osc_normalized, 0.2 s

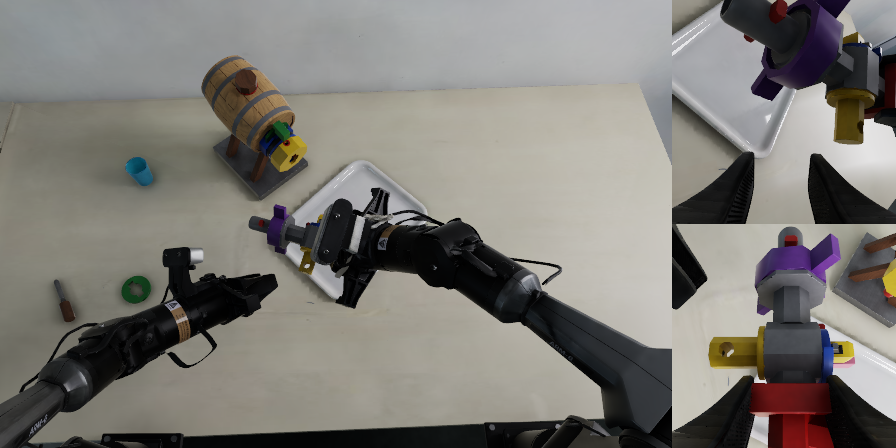R 289 -7 202, 38 55 -74, 92 -33 23, 42. L 249 105 159, 53 -71 -47, -28 -67 69, 34. Camera 2 -4 857, 44 -1 -90, -3 -100 0

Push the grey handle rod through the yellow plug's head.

[0.047, -0.016, 0.033, 0.091, 0.061, -0.119, 0.43, 0.092, 0.122, -0.021, 0.082, -0.044, 0.117, 0.32]
